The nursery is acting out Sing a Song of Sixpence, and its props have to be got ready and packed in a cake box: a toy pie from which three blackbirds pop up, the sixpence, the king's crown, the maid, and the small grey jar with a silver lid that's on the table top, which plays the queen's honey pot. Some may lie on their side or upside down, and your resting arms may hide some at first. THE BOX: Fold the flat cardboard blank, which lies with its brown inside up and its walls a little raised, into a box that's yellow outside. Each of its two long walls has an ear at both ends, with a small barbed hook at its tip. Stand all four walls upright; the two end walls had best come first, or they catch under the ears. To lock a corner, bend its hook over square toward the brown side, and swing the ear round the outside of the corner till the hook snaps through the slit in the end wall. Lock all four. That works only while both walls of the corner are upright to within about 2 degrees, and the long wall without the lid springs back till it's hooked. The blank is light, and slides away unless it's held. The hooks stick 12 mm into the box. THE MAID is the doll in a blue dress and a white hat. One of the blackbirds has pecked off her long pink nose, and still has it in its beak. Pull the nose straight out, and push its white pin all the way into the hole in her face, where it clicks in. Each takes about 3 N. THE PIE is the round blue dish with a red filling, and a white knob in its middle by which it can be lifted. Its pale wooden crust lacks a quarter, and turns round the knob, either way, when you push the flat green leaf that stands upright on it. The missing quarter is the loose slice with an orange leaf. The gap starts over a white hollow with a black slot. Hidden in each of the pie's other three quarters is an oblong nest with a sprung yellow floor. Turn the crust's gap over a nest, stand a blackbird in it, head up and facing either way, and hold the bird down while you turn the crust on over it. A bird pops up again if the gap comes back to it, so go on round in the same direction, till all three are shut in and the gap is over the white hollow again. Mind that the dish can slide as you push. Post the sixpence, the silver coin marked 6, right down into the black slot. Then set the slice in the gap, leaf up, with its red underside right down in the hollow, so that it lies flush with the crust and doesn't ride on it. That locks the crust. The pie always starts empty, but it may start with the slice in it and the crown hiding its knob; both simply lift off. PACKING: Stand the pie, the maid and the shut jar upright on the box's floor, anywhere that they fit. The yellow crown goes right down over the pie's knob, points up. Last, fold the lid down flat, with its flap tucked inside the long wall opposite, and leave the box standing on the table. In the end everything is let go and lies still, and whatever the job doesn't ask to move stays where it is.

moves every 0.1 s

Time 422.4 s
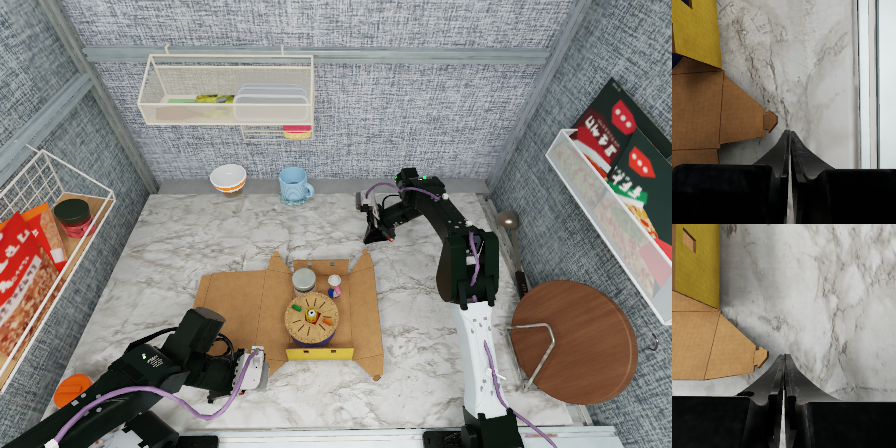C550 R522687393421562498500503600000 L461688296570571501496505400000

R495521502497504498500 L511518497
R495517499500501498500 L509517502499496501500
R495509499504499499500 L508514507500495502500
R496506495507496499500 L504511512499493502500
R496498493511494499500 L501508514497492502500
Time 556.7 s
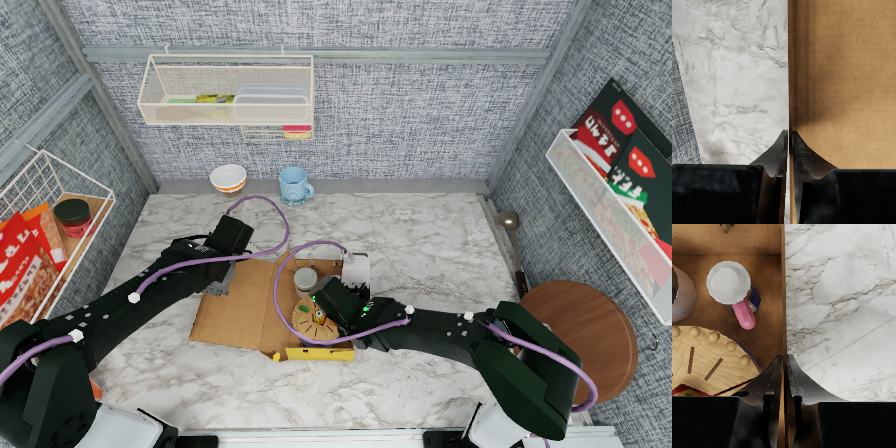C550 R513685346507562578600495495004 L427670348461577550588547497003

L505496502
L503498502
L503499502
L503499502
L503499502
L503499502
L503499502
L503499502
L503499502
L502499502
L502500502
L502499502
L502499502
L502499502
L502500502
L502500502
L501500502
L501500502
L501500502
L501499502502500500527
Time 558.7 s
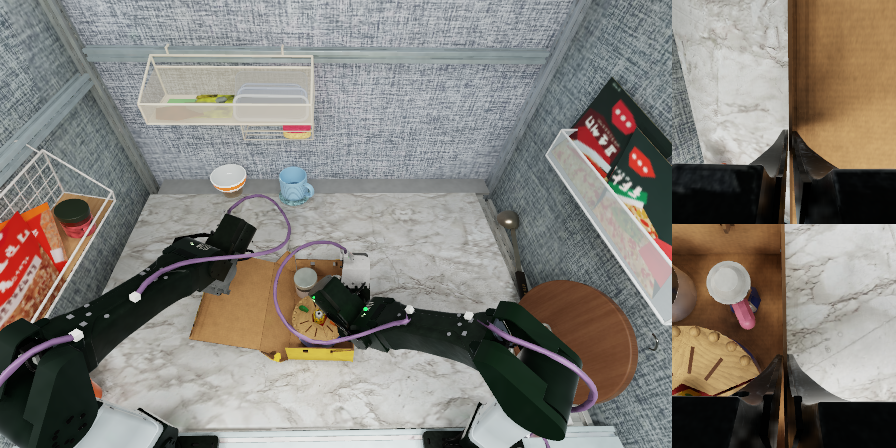C550 R513685346507562578600495495004 L427669348460577550588547497005

L502499502502500500527
L503496502501500500523
L499493503
L499485503502497501500
L502480501502497501500
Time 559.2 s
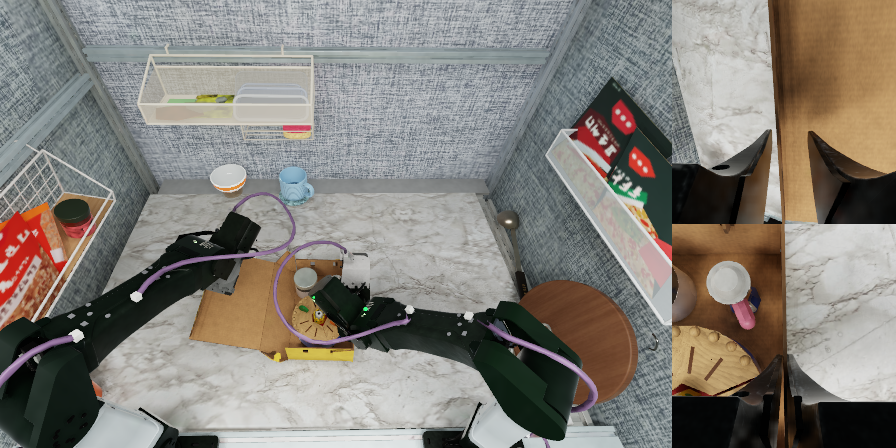C550 R513685346507562578600495495004 L431667349464578552589545495029

L501477499501497501500
L498477498500496501500
L479484501498496497500
L463491504496497492500
L453496506495498489500
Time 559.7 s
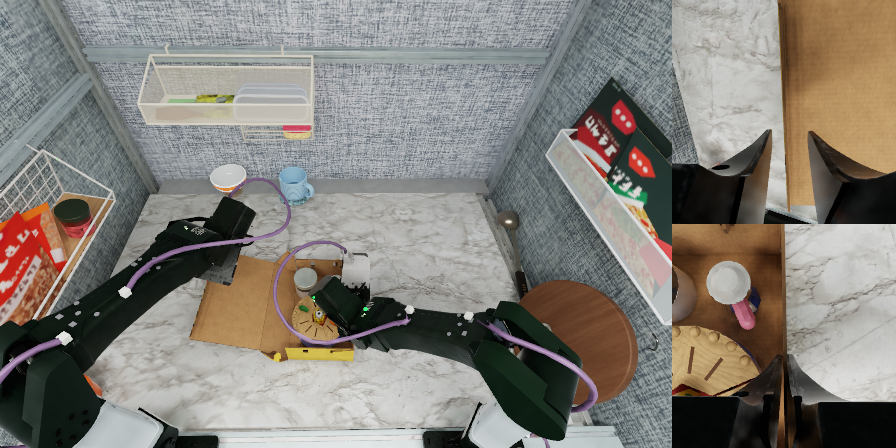C550 R513685346507562578600495495004 L429662350468581549592539496029

L448493508496499487500
L454489510498502485500
L461487512500504484500
L462489513499505481500
L462495512497505479500
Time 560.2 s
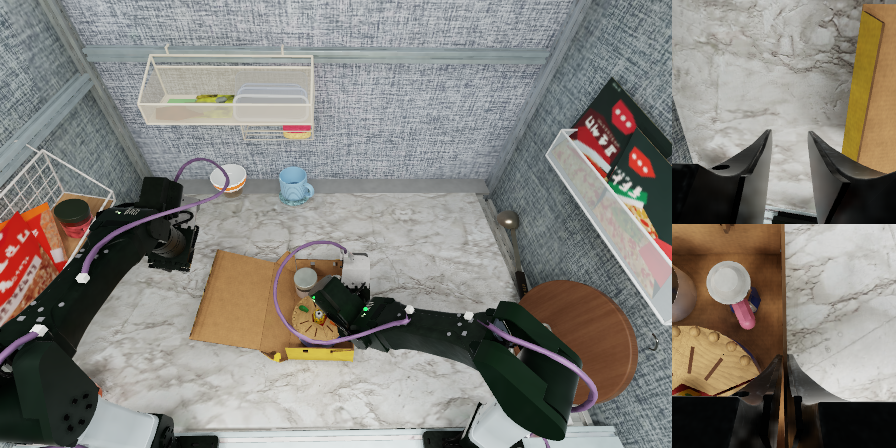C550 R513685346507562578600495495004 L411659354484588545598518499029

L469504510494506477500
L478513506492507475500
L492518501491508474500
L501517499492508473500
L509518498492506473500
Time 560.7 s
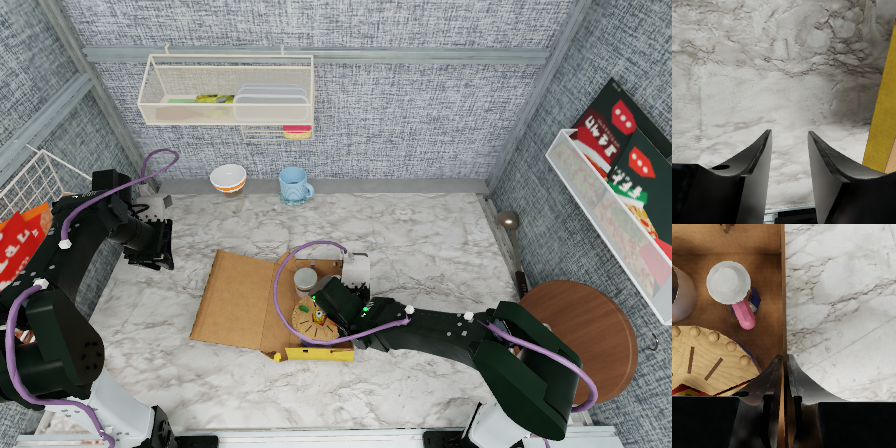C550 R513685346507562578600495495004 L403664358513593536599488496029

L513518496492505473500
L518520495492504473500
L521521494491504473500
L521520494492503474500
L518516495493503476500
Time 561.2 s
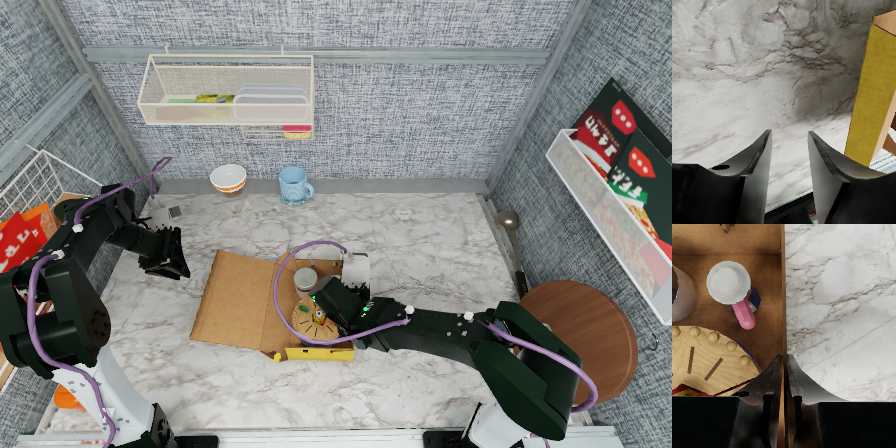C550 R513685346507562578600495495004 L411674357542588523590457495029

L515512495495502479500
L508505495498501485500
L506502496499500488500
L505502496499500489500
L505505495497500489500
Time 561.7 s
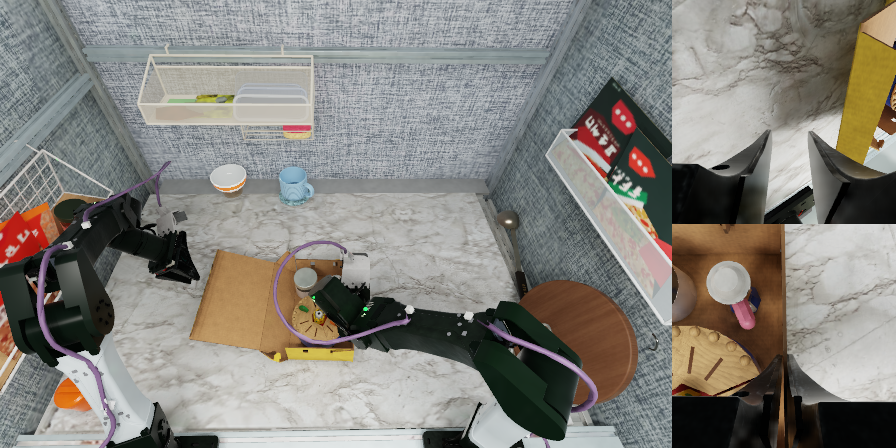C550 R513685346507562578600495495004 L415677358556581519583444496029

L504507494496500489500
L503507494496500489500
L503504494497500490500
L502502495498500491500
L500500496500499493500
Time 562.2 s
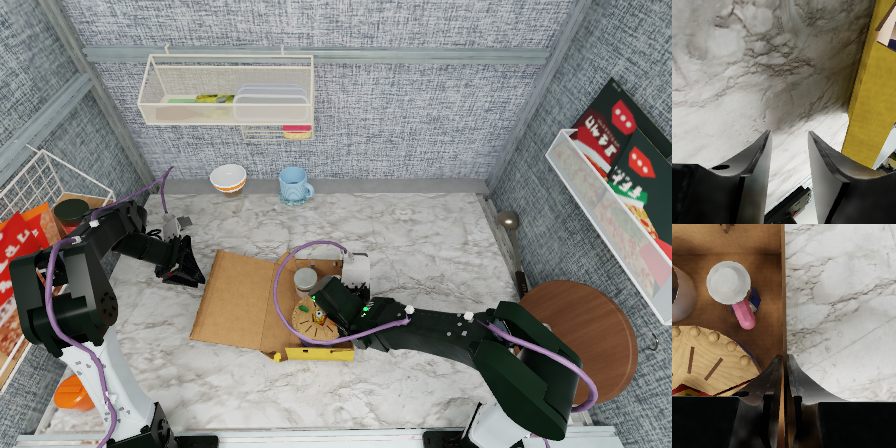C550 R513685346507562578600495495004 L418681357563576515577437497029

L498498496500499495500
L497497496500499496500
L496498496500499496500
L496498496500499496500
L496498496500499497500
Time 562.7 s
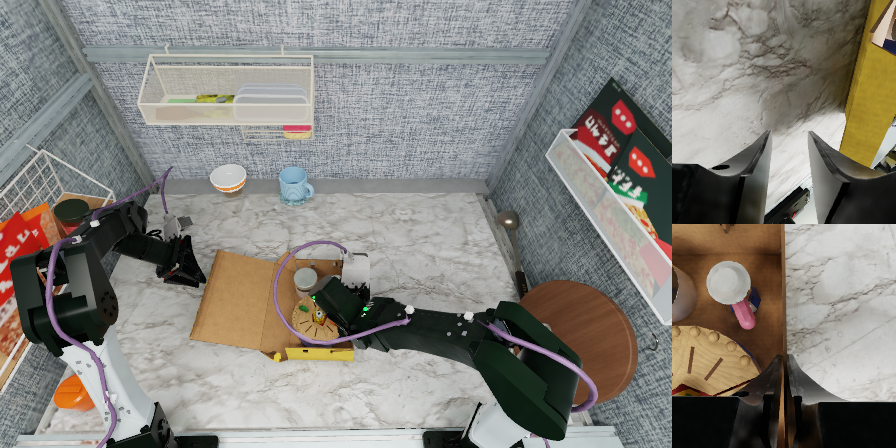C550 R513685346507562578600495495004 L418681357564575515576436497029

L495499496500499497500
L495499496500499497500
L495499496500499497500
L495499496500499497500
L495499496500499497500
L495499496500499497500
L496499496
L499500496
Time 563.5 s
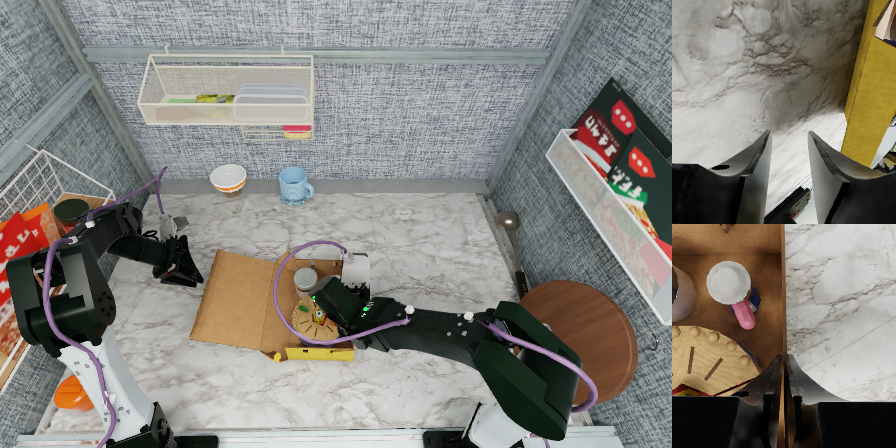C550 R513685346507562578600495495004 L417680357565574517575434497029

L501500496
L502501497
L501501497
L502501498
L501501498
L501501498
L501501498
L501501498
L501502498
L501502498
L501502498
L501501498499500500470
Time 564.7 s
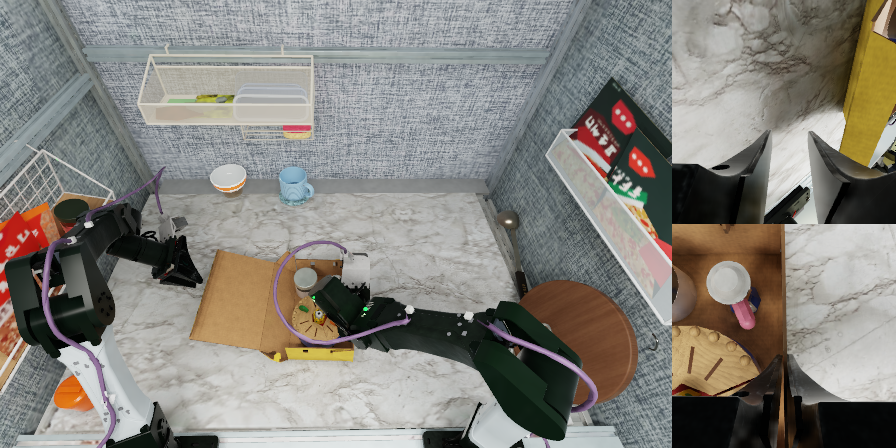C550 R513685346507562578600495495004 L417680357566573517575434497023

L501502498499500500470
L501502498499500500482
L501502498
L501502498
L501501498
L507503498
L514503498
L519504498
